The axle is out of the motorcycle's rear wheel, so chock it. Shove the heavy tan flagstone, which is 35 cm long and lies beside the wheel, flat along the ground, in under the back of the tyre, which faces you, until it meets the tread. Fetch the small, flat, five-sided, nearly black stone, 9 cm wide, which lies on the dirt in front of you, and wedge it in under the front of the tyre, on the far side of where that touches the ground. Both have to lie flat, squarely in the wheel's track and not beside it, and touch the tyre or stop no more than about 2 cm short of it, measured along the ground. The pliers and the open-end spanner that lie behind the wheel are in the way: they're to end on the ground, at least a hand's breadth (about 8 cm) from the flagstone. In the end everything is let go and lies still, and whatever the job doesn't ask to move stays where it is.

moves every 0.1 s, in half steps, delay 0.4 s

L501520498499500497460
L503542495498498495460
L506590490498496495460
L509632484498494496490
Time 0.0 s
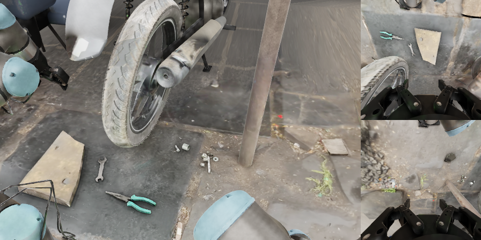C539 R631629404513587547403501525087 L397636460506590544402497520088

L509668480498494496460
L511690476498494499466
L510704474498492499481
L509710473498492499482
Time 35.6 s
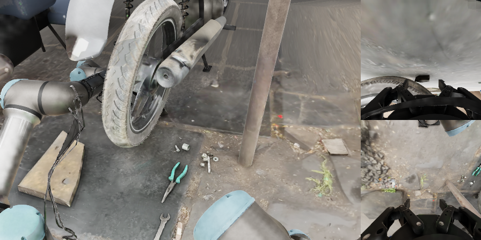C539 R631629404513587547403501525087 L445724562581554476528501596088

L353488345511498534500
L350496334511498534500
L350500330512498536500
L350500327512498536500
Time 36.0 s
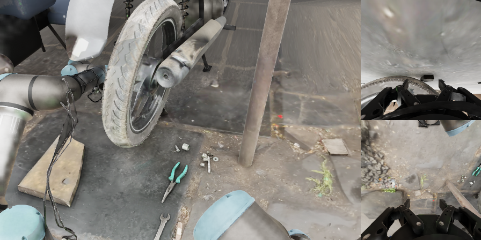C539 R631629404513587547403501525087 L432719554576561478527501596088

L349500329512498536500
L347498328511498538500
L346496330511498538500
L346496330511498538500
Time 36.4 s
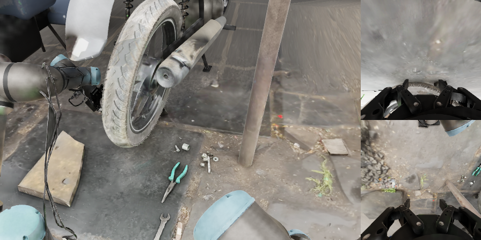C539 R631629404513587547403501525087 L414719534567572482526500596088

L346496330511498538500
L346496330509498537500
L346500330509498537500
L346502330509496537500
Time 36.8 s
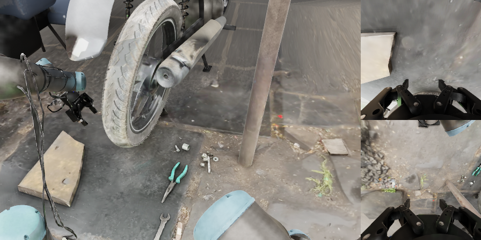C539 R631629404513587547403501525087 L398719517556581485526500597088

L346508330509496537500
L346514330509496537500
L357522343510498535500
L369528354509498533500
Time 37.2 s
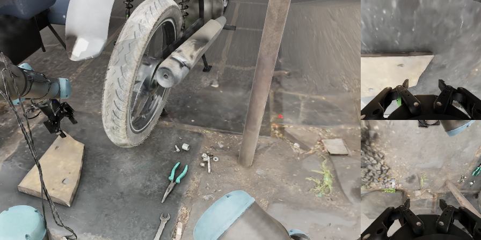C539 R631629404513587547403501525087 L377719494541590489524500597088

L401530391507498525500
L430530421505500516500
L459522451503500511500
L478514474
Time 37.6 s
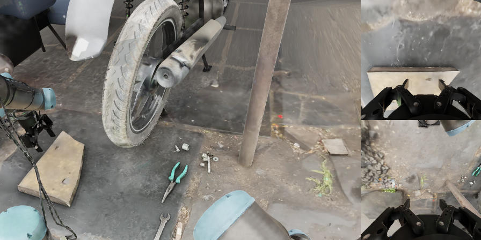C539 R631629404513587547403501525087 L361721477529595493523500597088

L489508487
L495502493
L498500496
hold
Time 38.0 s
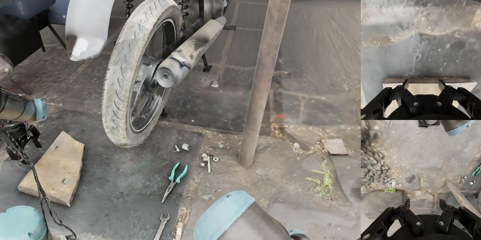C539 R631629404513587547403501525087 L351724465521598495523500597088

hold
hold
hold
hold
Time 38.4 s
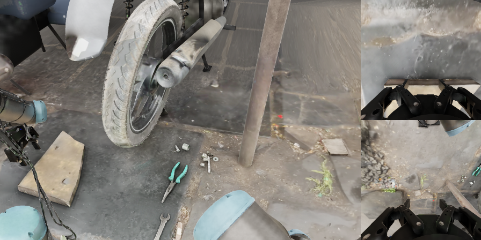C539 R631629404513587547403501525087 L350725465520598496523500597088

hold
L501512498
L503526499498498499500
L503532499
L508542498
L511546497
L514544496
L518536496
L521528496
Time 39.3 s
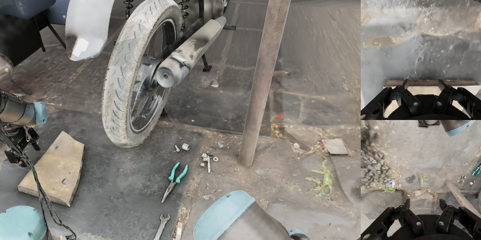C539 R631629404513587547403501525087 L350727464520598496522500597088

L526520494
L529514493
L534512492
L544508491
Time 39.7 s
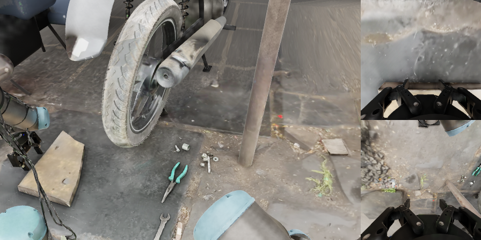C539 R631629404513587547403501525087 L352732464520598495522500598088

L555506488
L563506485
L576506483
L576508483
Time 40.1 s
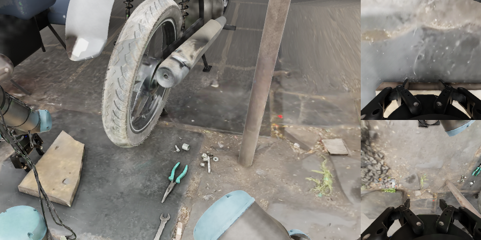C539 R631629404513587547403501525087 L353733464519598496522500598088

L562506487
L557506489
L554506489
L555504488
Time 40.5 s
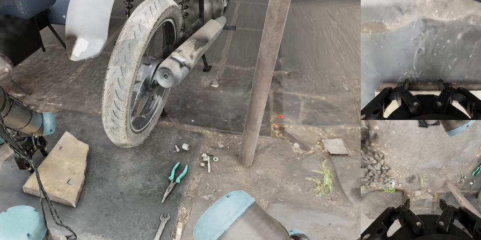C539 R631629404513587547403501525087 L359733462519598496522500598088

L560504488
L561502486
L563500485
L576502483
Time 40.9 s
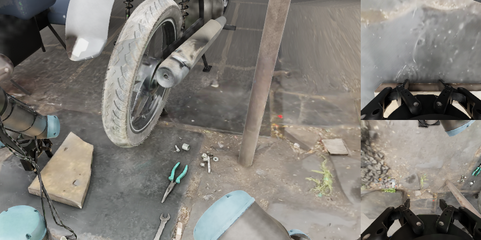C539 R631629404513587547403501525087 L364734461519598496522500598088

L572502483
L571502485
L582504482
L586504482
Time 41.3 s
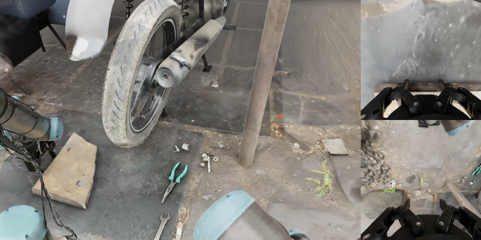C539 R631629404513587547403501525087 L368734460519598496522500598088

L591504481
L586502482
L591502481
L595502478
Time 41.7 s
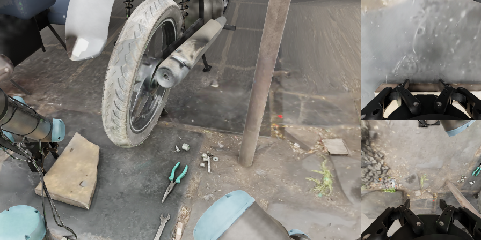C539 R631629404513587547403501525087 L370734460519598496522500598088

L603502480
L602502478
L614502477500504496500
L614504477498504495500
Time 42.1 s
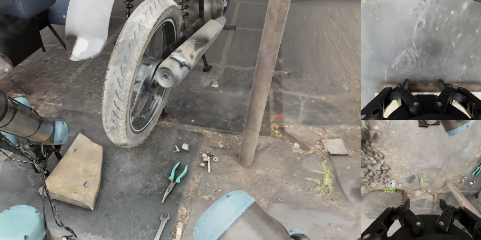C539 R631629404513587547403501525087 L374734459519598496522500598088

L623504478498506495500
L609502479498506495500
L610502480498506496500
L600502481498508496500
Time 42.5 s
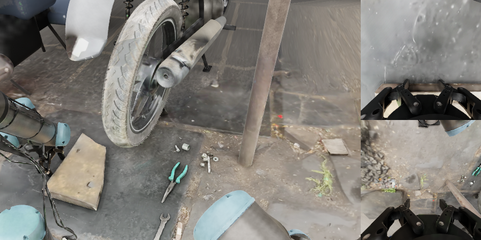C539 R631629404513587547403501525087 L379734458518598496522500598088

L593502482499508497500
L600504481499508497500
L619504480499510497500
L609504479498510495500
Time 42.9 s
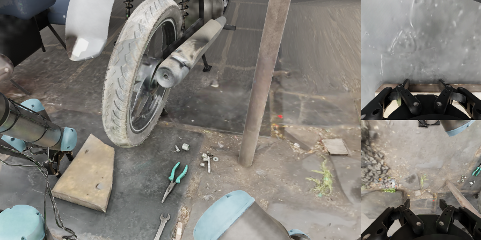C539 R631629404513587547403501525087 L386734457519598495523500597088

L593506482499508497500
L596506481498510496500
L609508479499510497500
L605506477498510496500
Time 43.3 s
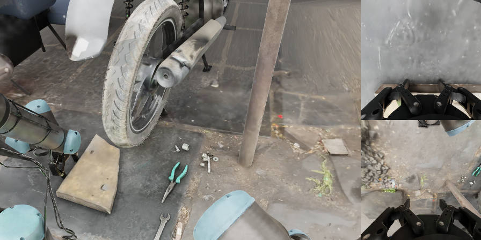C539 R631629404513587547403501525087 L392735456519598495525500597088

L613506475498512495500
L585494479498510496500
L579484483498508496500
L556466486498506496500
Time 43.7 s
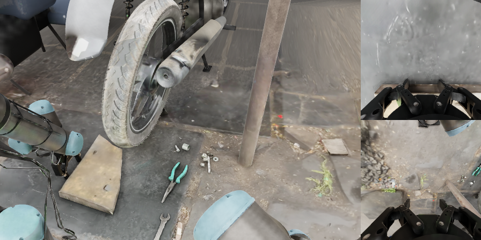C539 R631629404513587547403501525087 L395735456518598495526500597088

L548450488498506496500
L529440493498504496500
L508434502
L502448504
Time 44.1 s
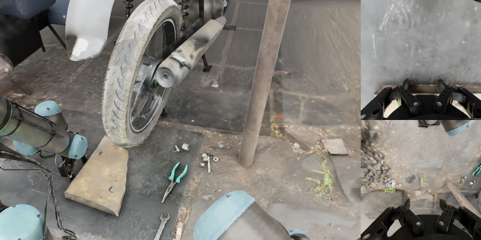C539 R631629404513587547403501525087 L400735455518598495528500596088

L498466503
L499482502
L499492502
L500500500
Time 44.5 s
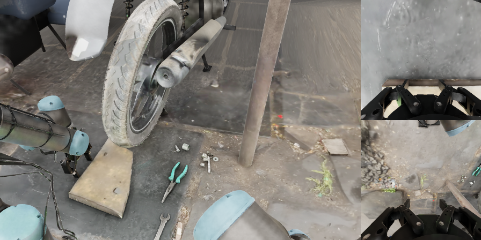C539 R631629404513587547403501525087 L404728454520598493530501595088

L500500500
hold
hold
hold
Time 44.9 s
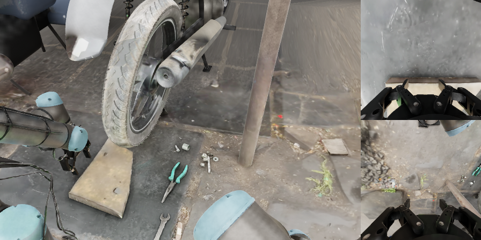C539 R631629404513587547403501525087 L404725454520598493530501595088

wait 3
L504494489501488503500
L507488479502476505500
L515474453502446513500
L522464429504422518500
L527462407501400523500
L530466391499386527500
L530476382496380528500
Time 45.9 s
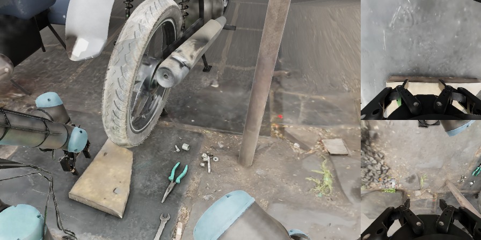C539 R631629404513587547403501525087 L404725453519598494526501597088

L532486375494374527500
L533498369490372526500
L534508363488366525500
L534522359484364523500
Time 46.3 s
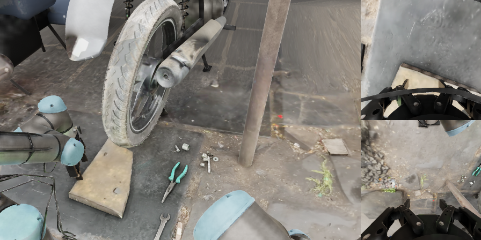C539 R631629404513587547403501525087 L408720443511599500489501599088

L535532354483362522500
L528534373485382519500
L525532392485402514500
L517526422490430510500
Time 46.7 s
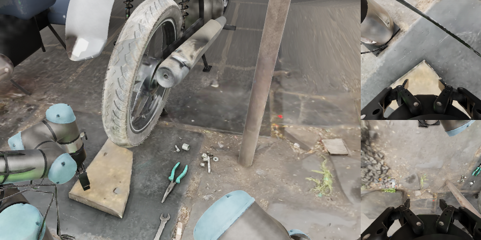C539 R631629404513587547403501525087 L412720427501600499440502580088

L509516452494456506500
L505510475498476503500
L502504488499488502500
L500502496
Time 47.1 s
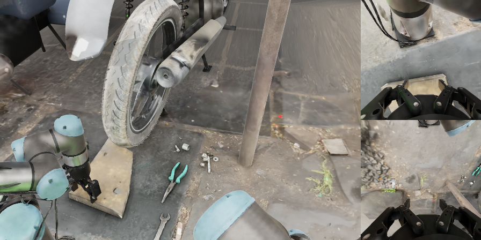C539 R631629404513587547403501525087 L416723414496600492411501546088

hold
hold
hold
hold
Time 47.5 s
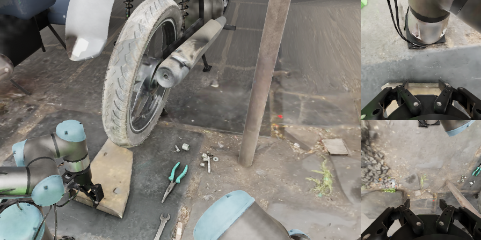C539 R631629404513587547403501525087 L416724411496599490407500537088

L500512500
L502524501
L503528502
L505536503
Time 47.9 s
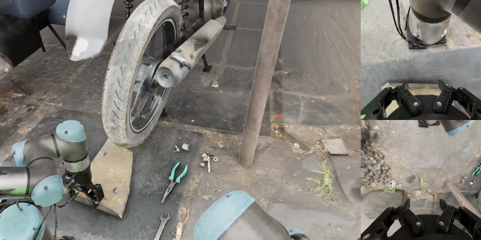C539 R631629404513587547403501525087 L416724410496599490407500536088

L508538507
L508536507
L509528512
L510518515
L510510519500502500500
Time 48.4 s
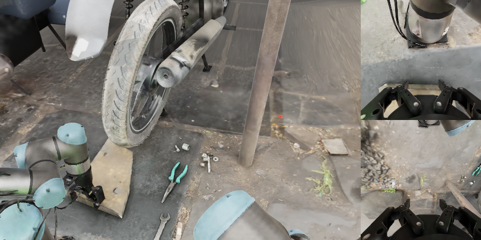C539 R631629404513587547403501525087 L417728411496599490407500536088

L512506523
L514502528500504500500
L516498537
L517498539
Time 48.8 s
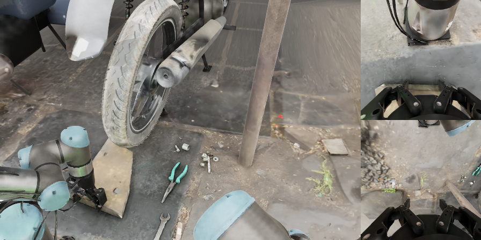C539 R631629404513587547403501525087 L418731412496599490407500537088

L520500546501506498500
L522498547504504498500
L523498548504504498500
L522496542
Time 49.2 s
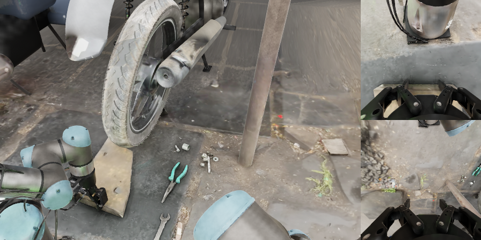C539 R631629404513587547403501525087 L418732413495599489407500537088

L522498542
L523496541
L521498540
L517494526
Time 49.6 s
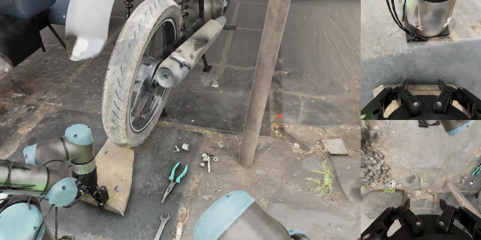C539 R631629404513587547403501525087 L418732415495599488408500538088

L507492504
L501476489
L496462482
L495446476
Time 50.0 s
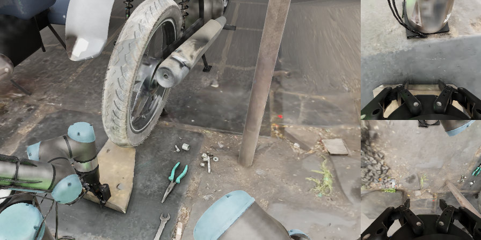C539 R631629404513587547403501525087 L420732417495599489408500539088

L495436476
L497426477
L497422480
L499440486
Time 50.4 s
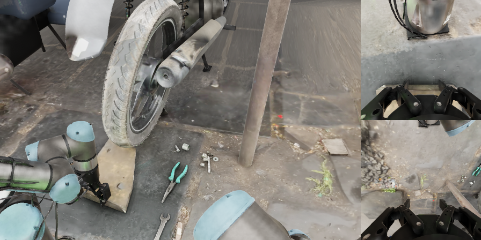C539 R631629404513587547403501525087 L420729416495599490408500539088

L501458489
L504474493
L505486496
L500500500
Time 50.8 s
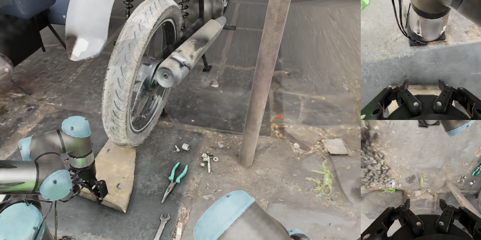C539 R631629404513587547403501525087 L419721413495599490408500539088

L500500500
hold
hold
hold
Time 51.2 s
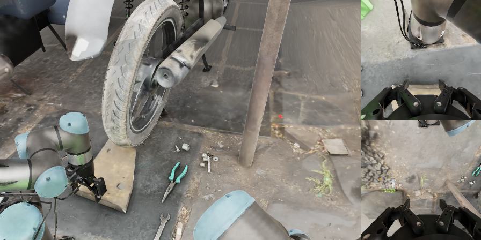C539 R631629404513587547403501525087 L419718412495599490408500539088

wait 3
L499510506
L499524511500498500500
L498532512
L497540514
L495544513499496502500
L494548515
L495542513
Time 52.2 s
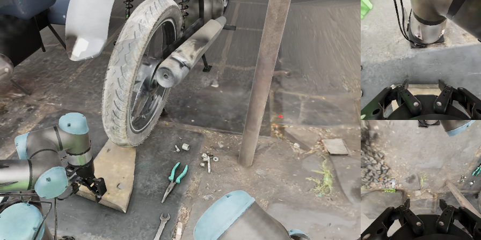C539 R631629404513587547403501525087 L419719413496599491408500539088

L496544511
L498546508
L501548507
L502542513
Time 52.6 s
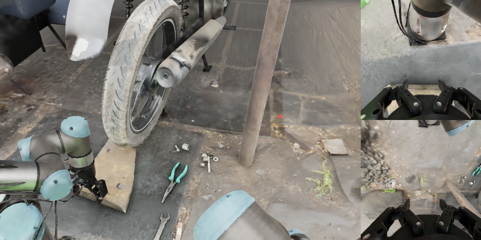C539 R631629404513587547403501525087 L419724414496599490407500538088

L505532516
L506520522
L508514523
L507508525
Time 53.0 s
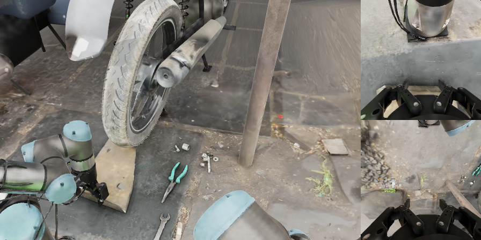C539 R631629404513587547403501525087 L419730416496599490407500537088

L510506527
L510502527
L510500527
L509498524
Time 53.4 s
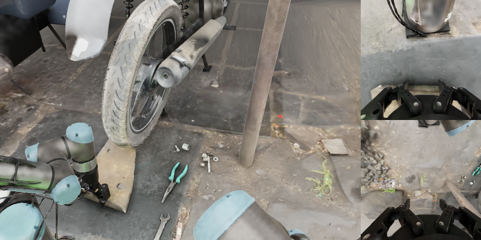C539 R631629404513587547403501525087 L419733417496599490407500537088

L511498525
L511496525
L510496522
L510496519
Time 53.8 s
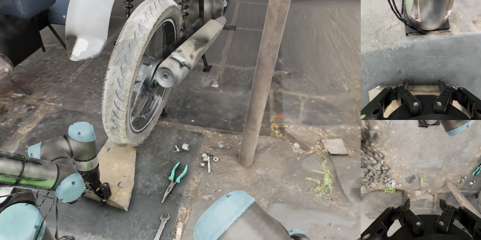C539 R631629404513587547403501525087 L419733419495599489407500537088

L510496519
L506496510
L503492502
L499478490
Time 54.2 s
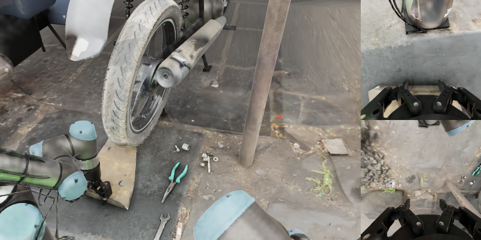C539 R631629404513587547403501525087 L420733421495599489407500537088

L492466477
L491452472
L489444471
L490436473
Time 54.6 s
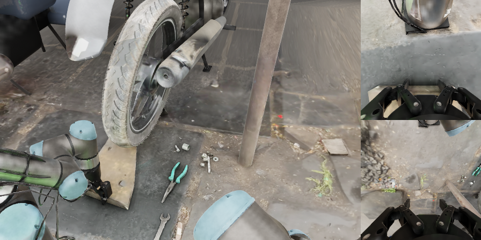C539 R631629404513587547403501525087 L420733421495599489407500537088

L491430479
L493428480
L493428480
L495444485
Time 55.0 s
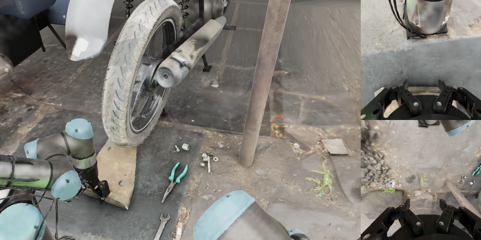C539 R631629404513587547403501525087 L419727417496599490407500537088

L497462489
L498480495
L499492497
L500500500
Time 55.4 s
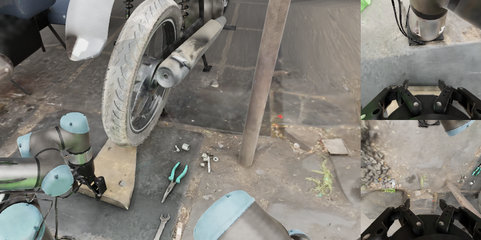C539 R631629404513587547403501525087 L418719415496599490407500537088

L500500500
hold
hold
hold
